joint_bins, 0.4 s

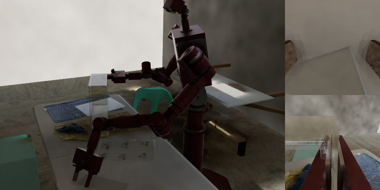R joints 132 -83 -131 -103 -33 52 50, 581 -148 304, 100 10 -1, 10 -100 0, 3. L joints 31 64 -31 -53 -26 69 -84, 606 592 21, 28 37 -88, 80 -60 0, 73. Base. Head 22 60. Camera 298 1954 951, 1 -94 -34, -100 -1 0

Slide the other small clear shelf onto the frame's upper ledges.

128 128 128 128 128 128 128 0 125 129 123 133 128 142 108 255 128 128 128 128 128
